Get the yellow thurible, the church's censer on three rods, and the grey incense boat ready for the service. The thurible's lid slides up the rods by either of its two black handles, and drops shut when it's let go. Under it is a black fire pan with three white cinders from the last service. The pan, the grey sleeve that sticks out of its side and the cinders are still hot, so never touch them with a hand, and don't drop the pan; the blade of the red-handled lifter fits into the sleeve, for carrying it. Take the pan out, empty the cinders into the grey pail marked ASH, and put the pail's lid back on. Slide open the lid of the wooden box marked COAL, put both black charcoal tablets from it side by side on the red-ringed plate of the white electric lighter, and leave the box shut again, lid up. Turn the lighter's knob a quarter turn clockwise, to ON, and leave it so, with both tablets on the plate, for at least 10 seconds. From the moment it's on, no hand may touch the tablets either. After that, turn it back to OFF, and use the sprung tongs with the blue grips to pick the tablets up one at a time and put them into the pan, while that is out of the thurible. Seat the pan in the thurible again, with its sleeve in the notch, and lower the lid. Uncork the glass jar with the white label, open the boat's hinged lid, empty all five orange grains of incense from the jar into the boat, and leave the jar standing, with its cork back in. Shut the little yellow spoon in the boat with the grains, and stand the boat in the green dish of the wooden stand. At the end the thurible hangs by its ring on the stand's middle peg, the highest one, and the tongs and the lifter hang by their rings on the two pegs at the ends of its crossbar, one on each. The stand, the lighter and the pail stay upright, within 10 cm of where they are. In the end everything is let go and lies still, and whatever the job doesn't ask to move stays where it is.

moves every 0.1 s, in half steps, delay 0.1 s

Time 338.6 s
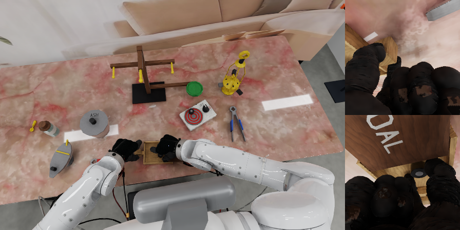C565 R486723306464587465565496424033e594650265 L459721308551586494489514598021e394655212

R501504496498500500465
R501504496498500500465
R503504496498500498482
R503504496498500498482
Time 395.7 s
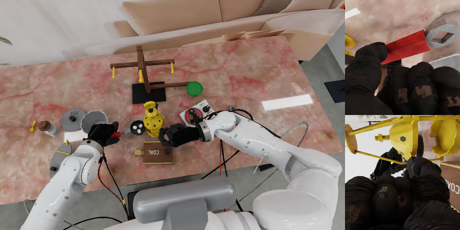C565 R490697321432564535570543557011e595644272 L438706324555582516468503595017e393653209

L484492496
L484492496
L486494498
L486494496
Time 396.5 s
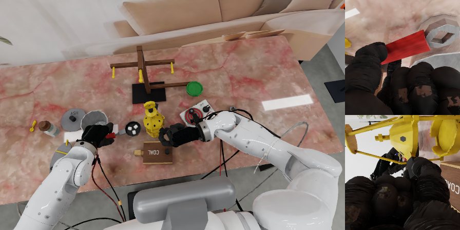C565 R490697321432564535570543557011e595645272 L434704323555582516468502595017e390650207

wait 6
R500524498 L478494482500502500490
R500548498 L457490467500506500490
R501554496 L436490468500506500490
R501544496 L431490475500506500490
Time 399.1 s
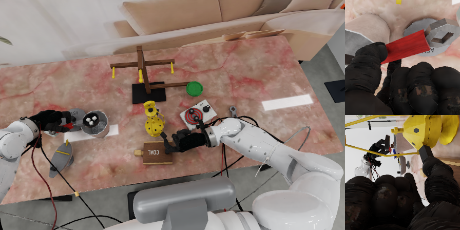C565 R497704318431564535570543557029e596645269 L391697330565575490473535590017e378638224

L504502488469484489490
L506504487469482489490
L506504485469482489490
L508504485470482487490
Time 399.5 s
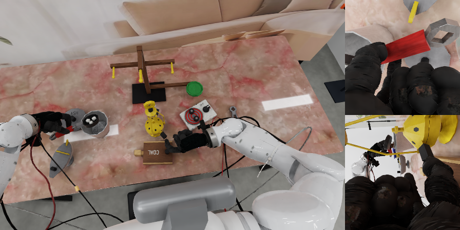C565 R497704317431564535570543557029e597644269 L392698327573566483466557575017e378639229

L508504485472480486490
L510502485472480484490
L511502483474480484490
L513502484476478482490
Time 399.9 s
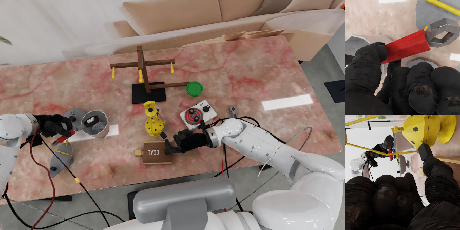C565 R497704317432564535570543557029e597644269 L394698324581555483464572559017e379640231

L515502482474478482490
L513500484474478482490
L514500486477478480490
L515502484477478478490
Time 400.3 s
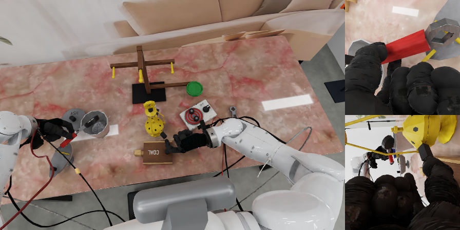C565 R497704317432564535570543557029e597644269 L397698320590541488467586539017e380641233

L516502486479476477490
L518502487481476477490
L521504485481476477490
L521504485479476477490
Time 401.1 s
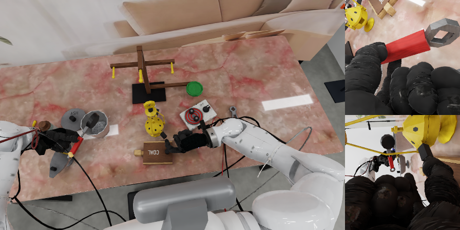C565 R497704317432564535570543557029e597644269 L406697316599506515493599509017e383645229

L520508489488474474490
L524506490490476474490
L526504490490476474490
L526504490490474472490
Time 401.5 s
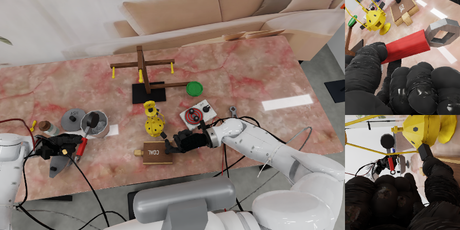C565 R497704317432564535570543557029e597644269 L410698314594490533510599502017e386649223

L526504492492474470490
L525504494494474471490
L527502496496474473490
L529502498498474471490
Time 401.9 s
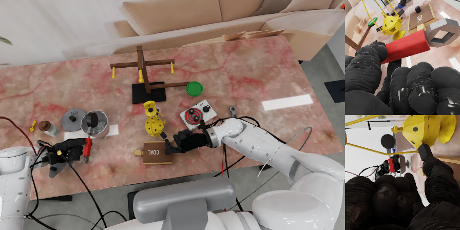C565 R497704317432564535570543557029e597644269 L415698313582474551529596502017e393655217

L519502497499484482490
L514504498500486486490e519510481
L514498502502484484490e521510481
L521506497500486484490
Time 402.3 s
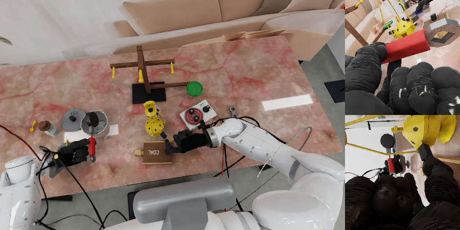C565 R497704317432564535570543557029e597644269 L418698314571464560541591507017e399659212

L512502500500492490490
L512500502500490488490
L514498504502486486490
L518502499500486484490
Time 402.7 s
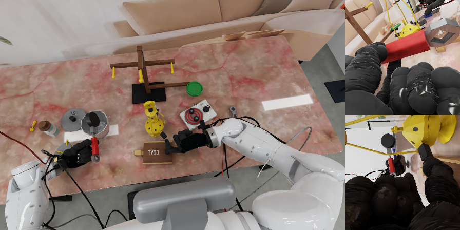C565 R497704317432564535570543557029e597644269 L421698314562458566548587511017e404661209

L512500500502490488490e516504486
L506500499501494494490e501498492
L505502497
L504500499
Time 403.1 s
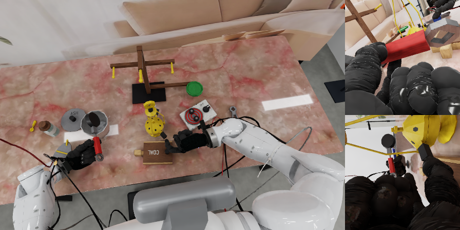C565 R497704317432564535570543557029e597644269 L422698314556454569551585515017e407662208

hold
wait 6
R512500512488508496500 L490500498498512510490
R523500524477518494500 L480498497499522520490
R530500529475522494500 L470498499500526526490
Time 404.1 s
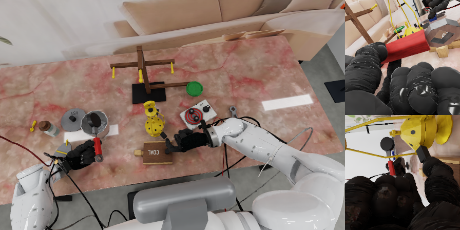C565 R500704320435568534574546549029e599643268 L421698314565459564546588510017e402660210

R531500525473522494500 L472500498500528528490
R531500525473522494500 L472500498498526528490
R528500527473522494500 L472498498498526528490
R528500527473522494500 L472498500500526526490e446454536
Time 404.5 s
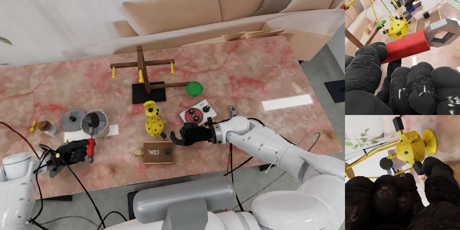C565 R506704326444578528583550525029e602640267 L415698313583474550529596501017e391652216

R530500527473520494500 L471498502502526527490e452456537
R530500527473520494500 L473500504506526529490
R530498529475522494500 L474498508510526528490
R528498529475522494500 L476496510512526526490
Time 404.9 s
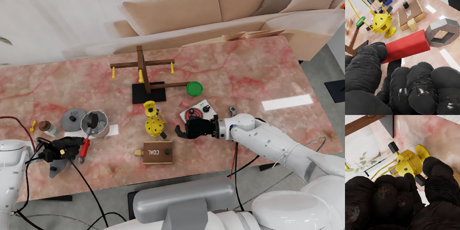C565 R512704332452586519587549498030e605637266 L410698314595492529507600503017e382644224

R528500527473522494500 L476496510512524526490
R528498527473522494500 L476496510512524526490
R528496529473522494500 L474496508510524526490
R528496529473522494500 L474494510510524526490
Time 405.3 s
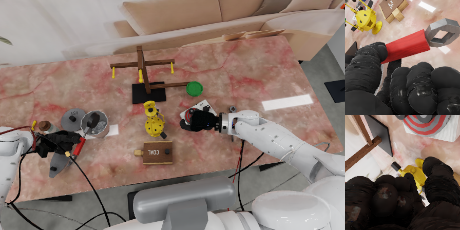C565 R518705337458591508587542476030e606635266 L405697315599507514492599510017e380641228

R528496531475520494500 L474496510512524526490
R528496531475520494500 L478496511514524525490
R529496533475522494500 L480494511514524525490
R529496533475522494500 L481494515519524523490
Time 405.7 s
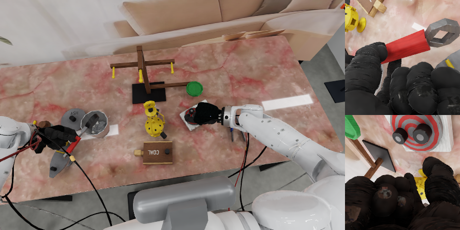C565 R523705342463593495584531455030e607633266 L401697317597525498476595522017e378637232

R529496533475522494500 L483496518523522520490
R529496535475522494500 L485498518523522520490
R527496535475522494500 L485498516523522522490
R527496535475522494496 L485496518523522520490
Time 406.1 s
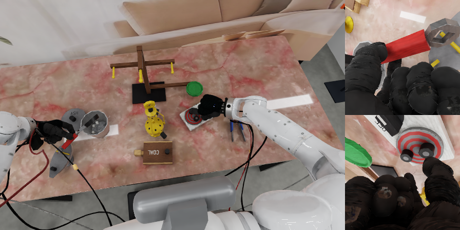C565 R530705348466592482576516436030e606633268 L397696320591541488468585542017e377635233

R525494534475522494500 L485496516523522520490
R525494534475522494500 L485498516523522520490
R525494536475522494500 L485498516523522520490
R525494536475522494500 L486500514524520518490
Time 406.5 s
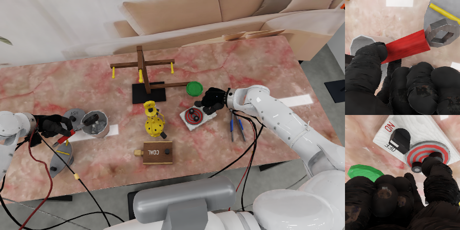C565 R536705354466589468564497423028e604633272 L394696324581556482465571561017e376634231

R525494534477520494500 L490500515526520516490
R513494522488512498500 L492500515528518514490
R502496512 L491498517530518513490
R497498504 L492500515531518511490
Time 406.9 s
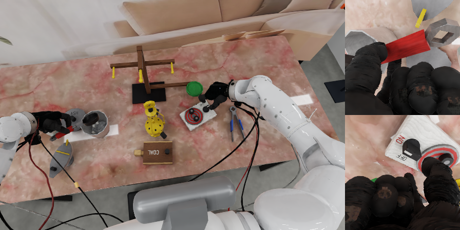C565 R539705358465586462557487419028e602634275 L392695328572568485468552579017e375632228

L492500515531516511490
L492500513528516513490
L494500513528516513490
L518500489521516507490
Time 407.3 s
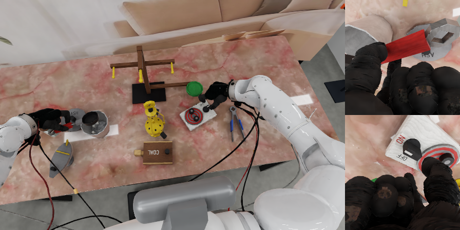C565 R539705358465586462557488419028e602634275 L391695332564576493475530592017e373630224

L540502464514516502490
L550504451512518504490
L553504447514518504490
L550504451512516504490
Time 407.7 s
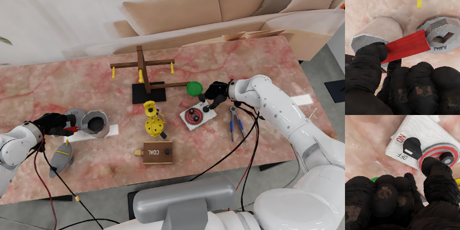C565 R539704358465586463557488419028e602634275 L400694325562579494486518597017e372625218

L550510449510516504490
L552510449512518504490
L550512451512516504490
L543532458510514502490
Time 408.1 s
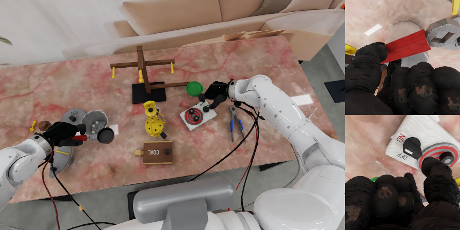C565 R539704358465586463557488419028e602634275 L411695316559581495496509600017e370619214

L538550461508514501490
L534552465506510499490
L521558479504504499490
L512566488502502500490
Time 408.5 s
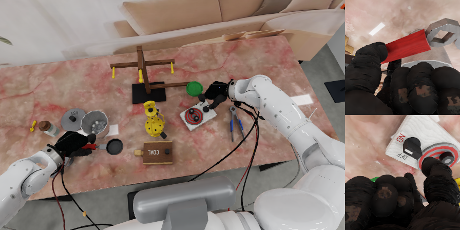C565 R539704358465586463557488419028e602634275 L417705310557582495504503600017e372623211

L509562491
L505536497
L502530498500502498490
L502530500
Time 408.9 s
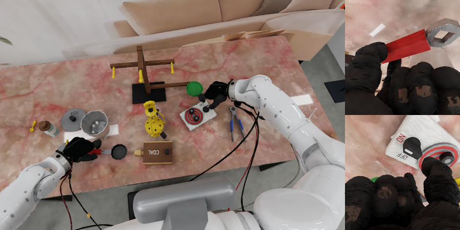C565 R539704358465586463557488419028e602634275 L418715308557582494506503600017e375631211

L502532498
L502524500
L500518500
L500516500
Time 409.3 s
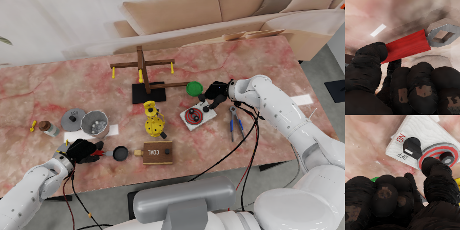C565 R539704358465586463557488419028e602634275 L419720308557582494506503600017e377635211

L500516500
L500516500
L500514500
L502508500502500510490
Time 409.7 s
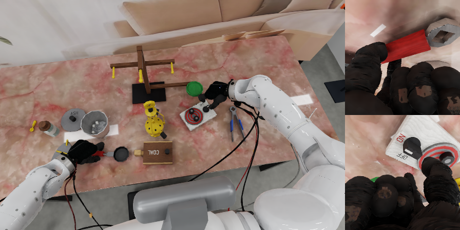C565 R539704358465586463557488419028e602634275 L418723308556583495505503600017e378636211

L504504499505500523490
L509500495502502514490
L507500495
hold
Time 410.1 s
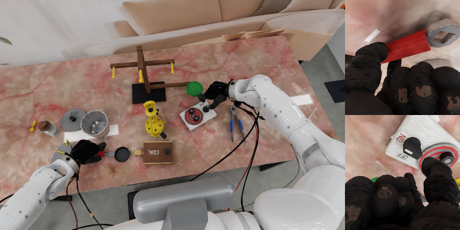C565 R539704358465586463557488419028e601634275 L419723308549587496506502600017e378636211

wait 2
R500518500
R500534500
R499542494
R499542494
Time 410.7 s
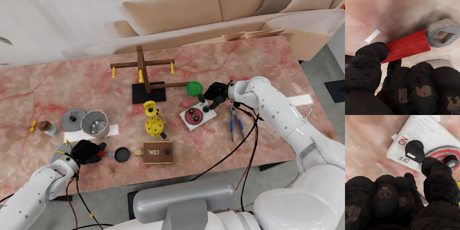C565 R539709359464586463556488418028e600636276 L419723308549587496506502600017e378636211

R499536494
R499532496
R501520496498498500473
R501510496498498500473
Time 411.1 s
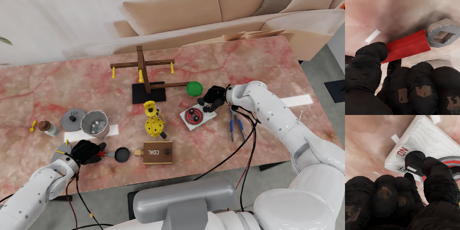C565 R539715358465586462557488419011e598638276 L419723308549587496506502600017e378636211

R500502498500500498491
R500502498500500498491
R500502498500500500491
R500502498503484494491
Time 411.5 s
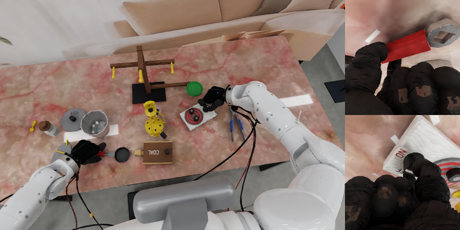C565 R539715358466586462559488420011e597638278 L419723308549587496506502600017e378636211

R502502498507470491491
R502502498508466489491
R502502498508466487491
R502502500510466489492
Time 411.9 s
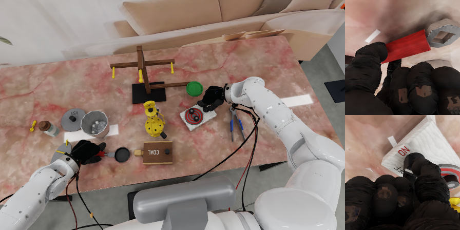C565 R539715358481590461574487433011e595637281 L419723308549587496506502600017e378636211

R502502500512466490492
R502502500512466490492e493472529
R502502500512466490492e495466534
R504502501512464490492
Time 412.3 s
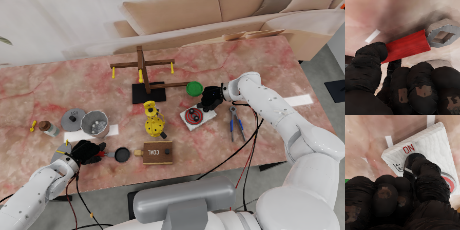C565 R539715358496594467587487453010e593633286 L419723308549587496506502600017e378636211

R502502500511466492492
R502502500513466494492
R504502501513466494492
R504502501513466494492
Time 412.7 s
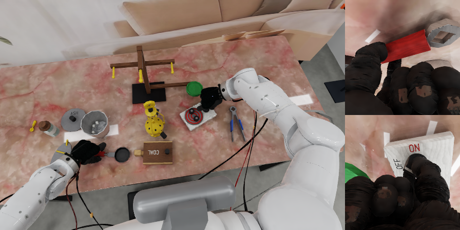C565 R539715358507597476596487476010e591629291 L419723308549587496506502600017e378636211

R502500500515466496492e492472523
R502500500514466498492e493472521
R504500501515464496492
R504500501514464498492
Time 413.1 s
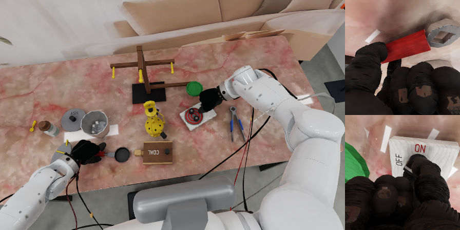C565 R539715358514599492599487503010e590625294 L419723308549587496506502600017e378636211

R504500501514466500492
R504500503514466500492
R502500502514466500492
R502500502514466502492
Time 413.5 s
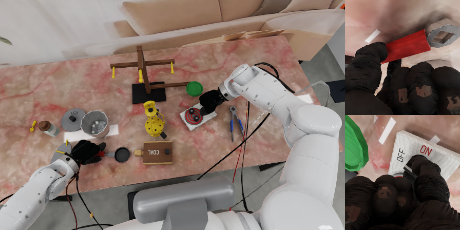C565 R540716357513599506595486527010e587623297 L419723308549587496506502600017e378636211

R502500502514466504492
R502500502514466504492
R502500502513466506492
R502500502511468506493
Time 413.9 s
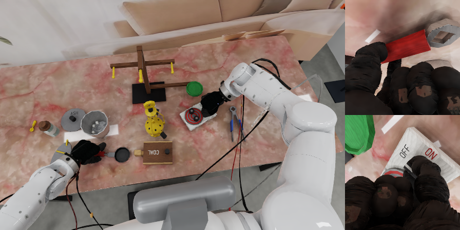C565 R540716358507598517588486546010e585623298 L419723308549587496506502600017e378636211

R502500502511468506493
R502500502508482503492
hold
R502500502500500498522
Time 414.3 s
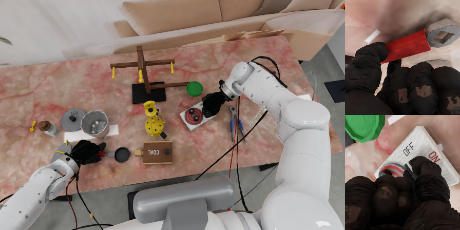C565 R540716358501598522581486557012e583623300 L419723308549587496506502600017e378636211

R502500502500500500522
R502500500500500500514
hold
R500480498e510476504
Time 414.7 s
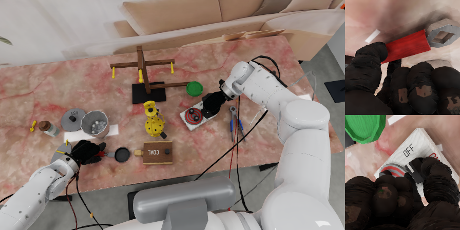C565 R540715358501597522581486557027e584622300 L419723308549587496506502600017e378636211

R502458498e522462501
R508448501
R504448503
R502468500
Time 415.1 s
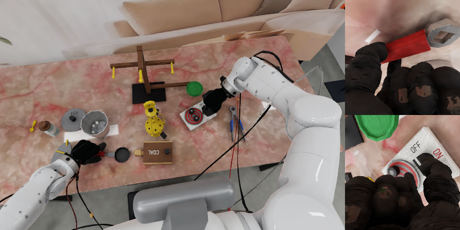C565 R540706358501598522581486557027e587617300 L419723308549587496506502600017e378636211

R502490498
hold
hold
hold
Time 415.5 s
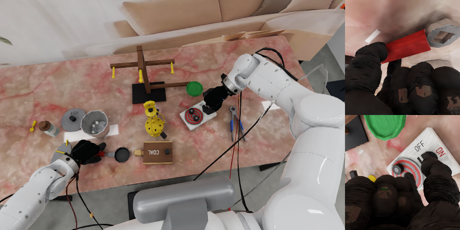C565 R540705358501597522581486557027e589616299 L419723308549587496506502600017e378636211

hold
R522506489494510499522
R542510480488520500522
R557512472484526500515
R559512471482528501508
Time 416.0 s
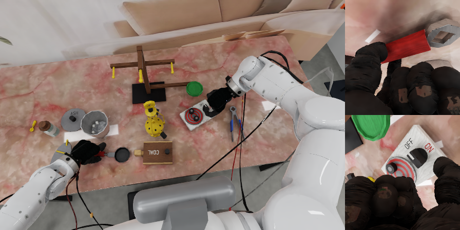C565 R547706355504599515587490548051e592616296 L419723308549587496506502600017e378636211

R561512471482530501508
R563514469482530501506
R563514469482530501508
R561514471482530501506
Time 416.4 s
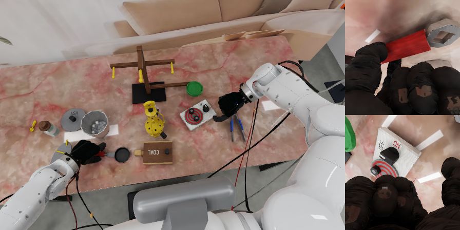C565 R559709349504600500596496529062e597617291 L419723308549587496506502600017e378636211

R539508482488518500500
R533506485490514500505
R531506485490516500505
R537508483490516498500
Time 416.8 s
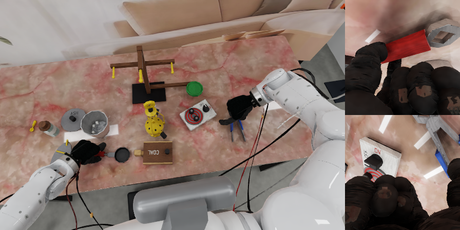C565 R567711344504599490599498515068e600617288 L419723308549587496506502600017e378636211

R526506488494514501500e507492495
R520504491494512501500e504492499
R524504492494506497500
R517502495496506499500
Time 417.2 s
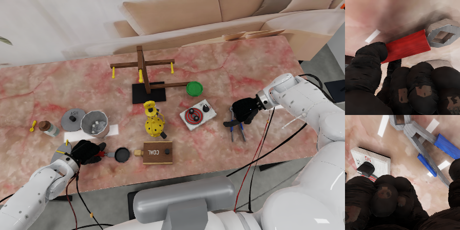C565 R571712343502599486600499508068e601616287 L419723308549587496506502600017e378636211

R513502494496508501500
R513504492496508501500
R515504492496506499500
R511502494
